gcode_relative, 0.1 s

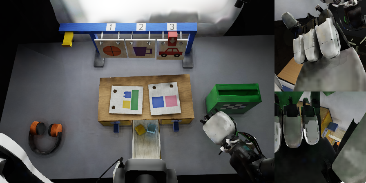R 286 -257 28, -4 9 -100, -88 -48 0, 82, tips 35 129 70, 40 21 79, 26 76 4, 40 74 -8, 53 73 -26. L 150 15 67, 17 -20 -96, 1 -98 20, 34, tips 36 -104 71, 36 -44 73, 20 -73 12, 33 -72 -2, 47 -71 -16. Camera 145 -4 862, 35 6 -93, -1 -100 -7

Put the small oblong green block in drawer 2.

T1 G91 G1 X-0.3 Y-0.3 Z-1.7 A0.0 B0.0 C0.0 S81.7
T2 G91 G1 X0.0 Y0.0 Z0.0 A0.0 B0.0 C0.0 S39.4
